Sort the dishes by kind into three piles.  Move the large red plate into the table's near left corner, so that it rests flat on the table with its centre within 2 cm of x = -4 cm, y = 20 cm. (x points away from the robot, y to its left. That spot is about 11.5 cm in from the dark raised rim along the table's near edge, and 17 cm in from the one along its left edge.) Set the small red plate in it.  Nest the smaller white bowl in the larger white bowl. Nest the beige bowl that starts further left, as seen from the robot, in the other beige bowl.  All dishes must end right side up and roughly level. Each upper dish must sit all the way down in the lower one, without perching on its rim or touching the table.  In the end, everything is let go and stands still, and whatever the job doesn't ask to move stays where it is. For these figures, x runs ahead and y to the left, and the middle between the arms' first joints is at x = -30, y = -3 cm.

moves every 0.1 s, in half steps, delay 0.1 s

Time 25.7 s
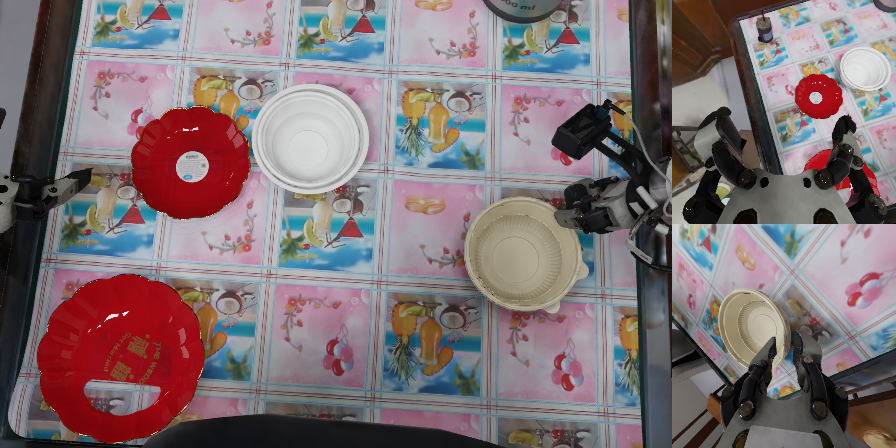C576 R570740315449585509570536562023e609665234 L417706326528559576593501464121e407699205

R513418515502500500536
R507416512502500500536
R505418508500498500523
R502416506500498500506
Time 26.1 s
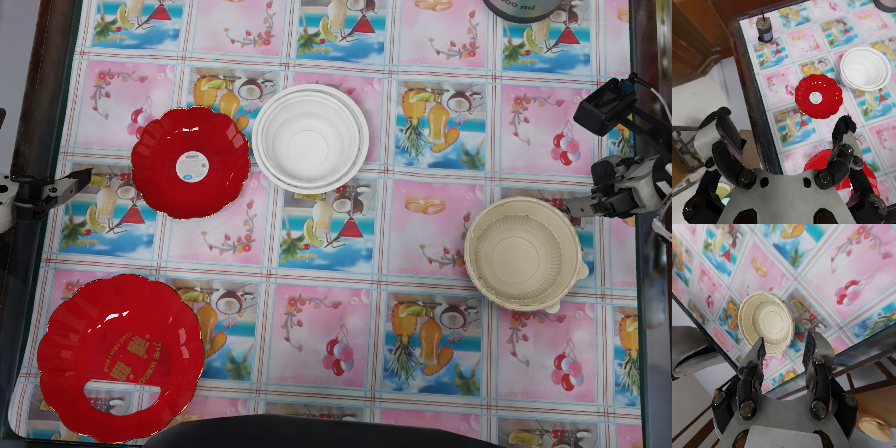C576 R572725317448585508570536562056e611660234 L417706326528559576593501464121e407699205

R500450506
R500482504
Re504492498
hold
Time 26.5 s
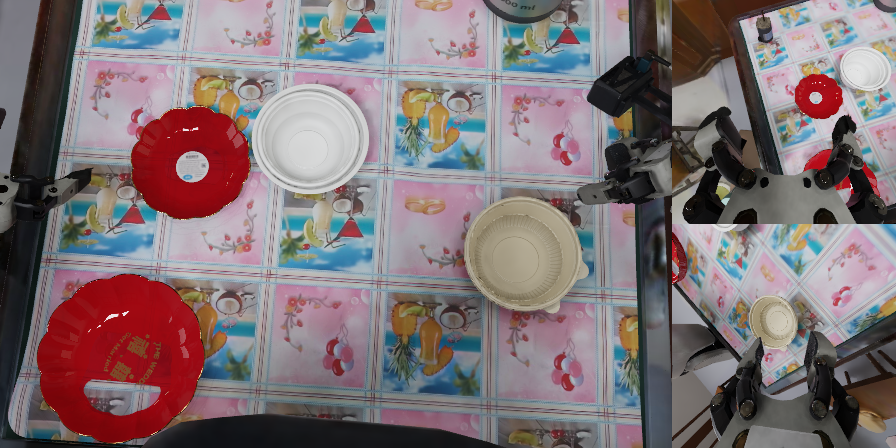C576 R572717317448585509569536562059e612657234 L417706326528559576593501464121e407699205

hold
hold
hold
hold
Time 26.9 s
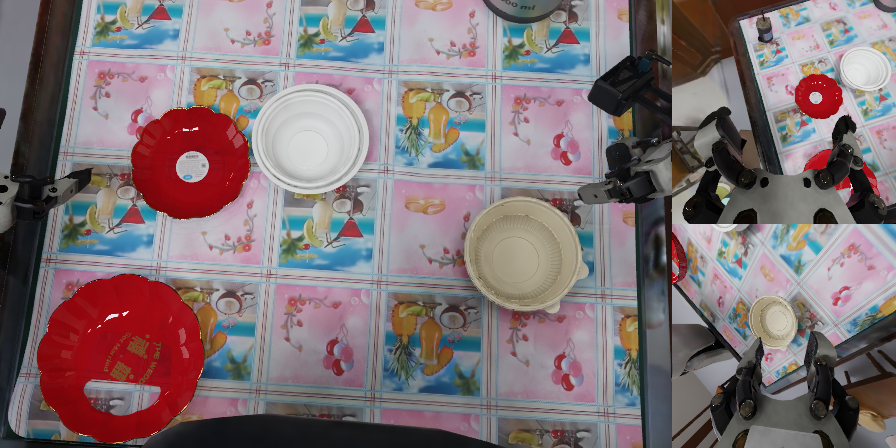C576 R572717317448585509570536562059e612657234 L417706326528559576593501464121e407699205

hold
hold
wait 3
L497520480488508497460
L493538462476514494460
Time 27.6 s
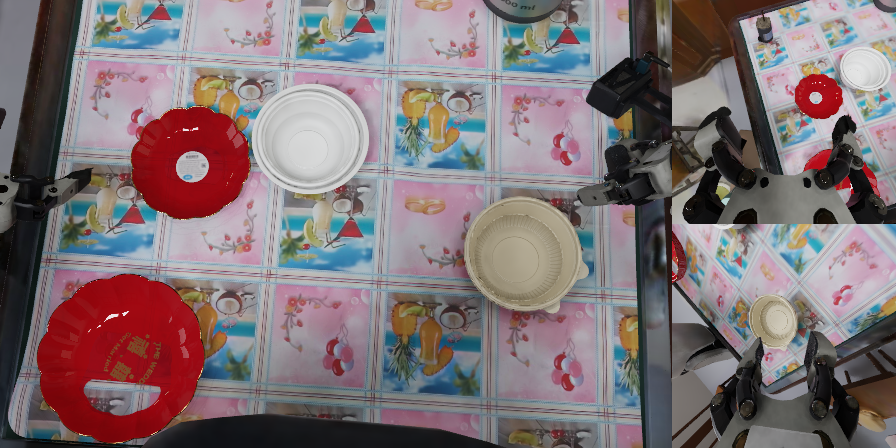C576 R572717317448585508569536562059e612657234 L417706325530560574593500463114e406698205

L483546457472514494460
L483546455471516492460e431466495
L483546455470516494460e419458496
L483552451468516496471
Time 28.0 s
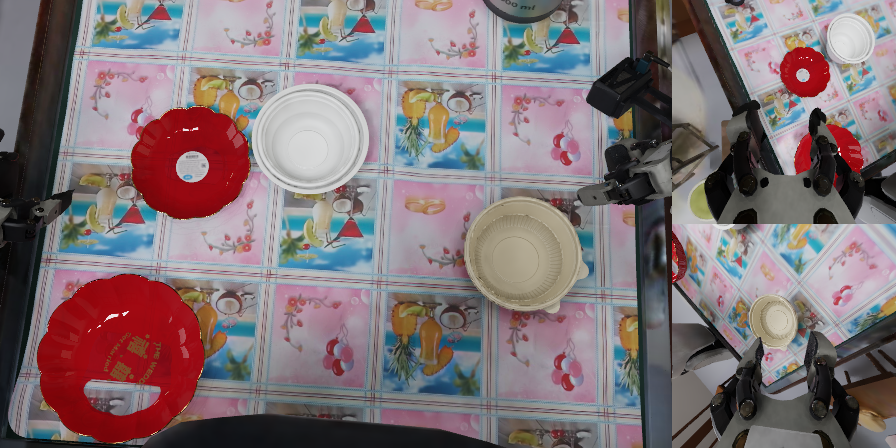C576 R572717317448585508569536562059e612657234 L416715316542570557587486453053e397694205

L487550453470518494487
L487548455470518494500e438454506
L487546457472516494500e433446511
L483552451470516494500
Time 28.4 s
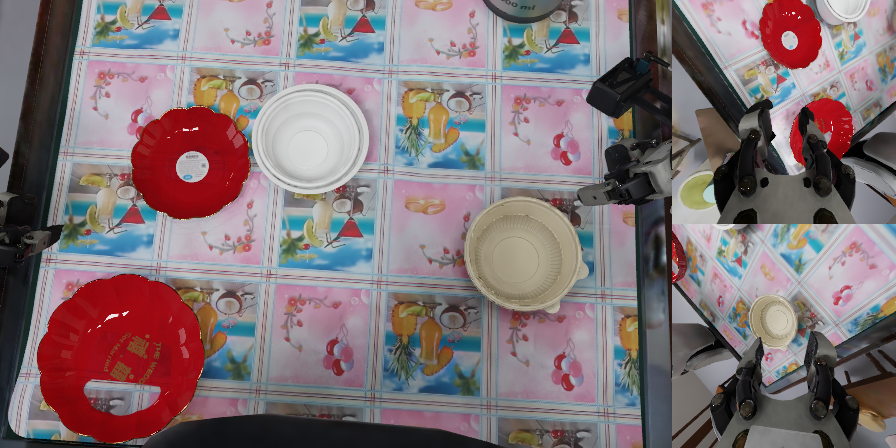C576 R572717317448585508569536562059e612657234 L414724306553578535579470447033e385686207

L487548453472516494500
L488536467478512496500e463460523
L490528475482510495500e461456521
L491520483488506501500
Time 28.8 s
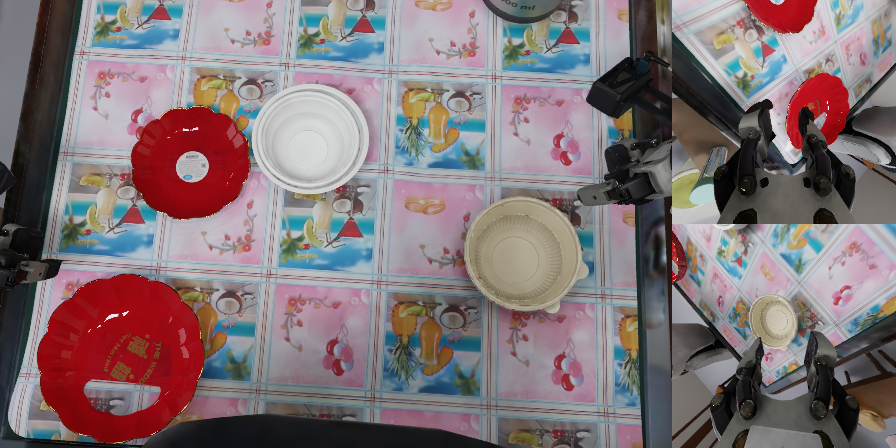C576 R572717317448585508569536562059e612657234 L412732298559579515572456446033e378679210

L495514486490506501500
L497512486490506499500e477470516
L495514488492504499500e473462516
L491514487492506501500
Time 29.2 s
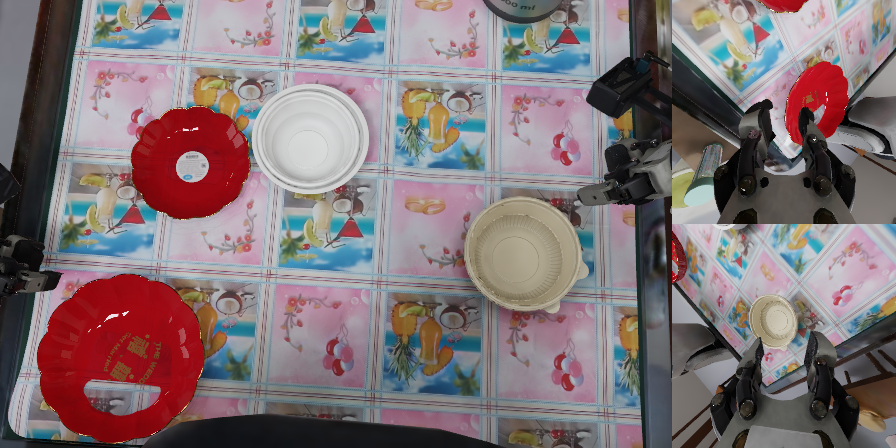C576 R572717317448585508569536562059e612657234 L411735295561579506569452446033e374674213

L495512488494504498500
L497508492494504498500e485474513
L497510490494504498500e481468517
L493510490494504500500
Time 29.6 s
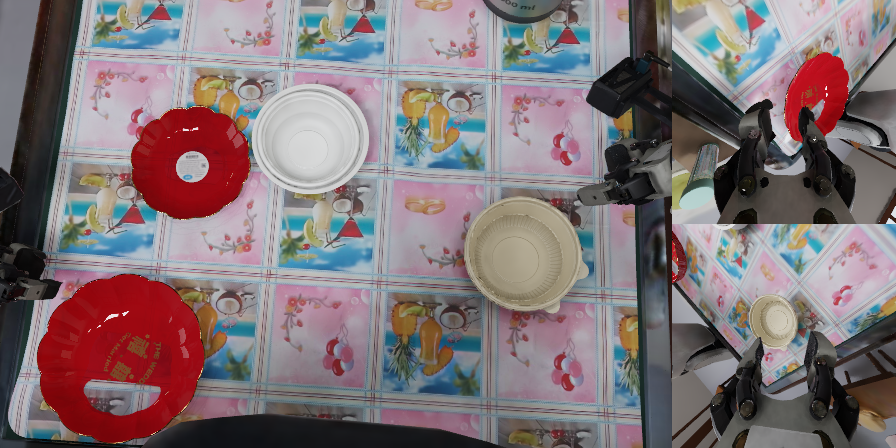C576 R572717317448585508569536562059e612657234 L411737292562579501567448446033e371670215

L498506494
Le496492504
Le494492504
hold
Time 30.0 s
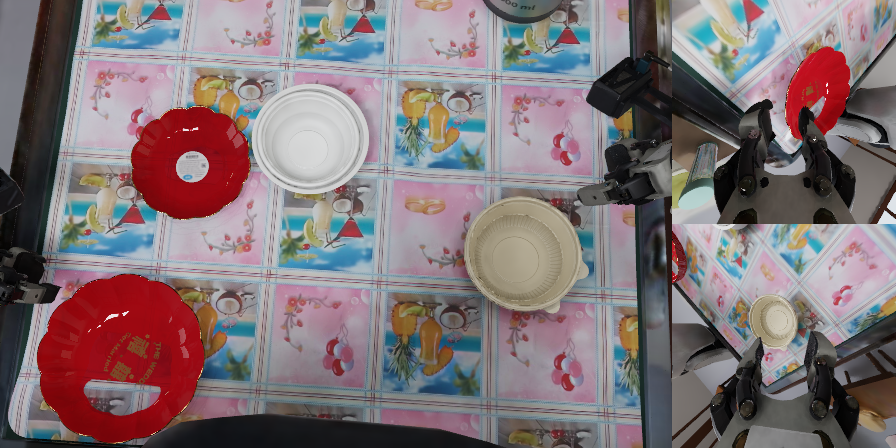C576 R572717317448585508569536562059e612657234 L410738291562579498566447447033e370667217

hold
hold
L510518493
L517536485
L524546474
